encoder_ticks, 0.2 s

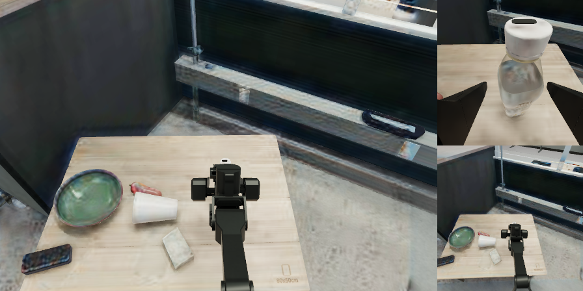R joints -3 112 82 -4 0 0, 559 -28 141, 83 -4 -56, -5 -100 0, 86. Camera 99 37 841, 65 -6 -76, -7 -100 3
2015,3324,2977,2008,2046,2046,86

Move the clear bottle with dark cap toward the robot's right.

2016,3351,2996,2017,2050,2048,86
